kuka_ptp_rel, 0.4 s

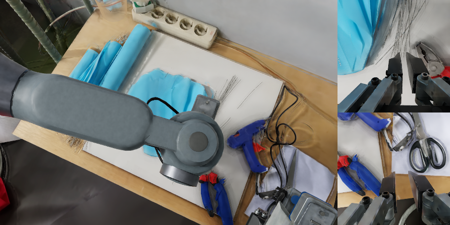R joints 25 17 -76 122 135 -29 58, 423 -277 118, 34 0 -94, 0 -100 0, 18. L joints -11 -83 66 -79 -153 5 -78, 477 -87 34, 18 2 -98, 14 -99 0, 9. Camera 308 -121 771, 30 17 -94, 49 -87 0

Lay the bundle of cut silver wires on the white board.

L: PTP_REL {A1 -3.67, A2 7.93, A3 -1.57, A4 -12.98, A5 -1.50, A6 -0.83, A7 -3.88}
L: GRIP(17.1)
